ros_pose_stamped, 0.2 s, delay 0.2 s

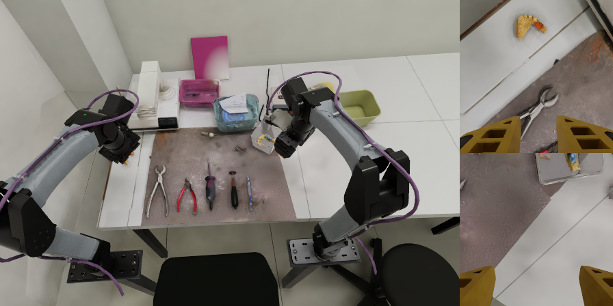R 292 -252 165, 18 5 -98, 69 -72 9, 59. L 298 249 169, 32 8 -94, 75 -63 20, 22. Camera -184 -47 891, 53 -2 -85, -6 -100 -2
right_pose: {position: {x: 0.2919, y: -0.2525, z: 0.1650}, orientation: {x: 0.923, y: 0.374, z: 0.091, w: 0.011}}
right_gripper: {position: 0.0593}
left_pose: {position: {x: 0.2984, y: 0.2493, z: 0.1688}, orientation: {x: 0.888, y: 0.427, z: 0.164, w: 0.036}}
left_gripper: {position: 0.0221}

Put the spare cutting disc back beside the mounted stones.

right_pose: {position: {x: 0.2956, y: -0.2572, z: 0.1681}, orientation: {x: 0.926, y: 0.364, z: 0.101, w: 0.013}}
right_gripper: {position: 0.0599}
left_pose: {position: {x: 0.2984, y: 0.2492, z: 0.1688}, orientation: {x: 0.888, y: 0.427, z: 0.164, w: 0.037}}
left_gripper: {position: 0.0220}
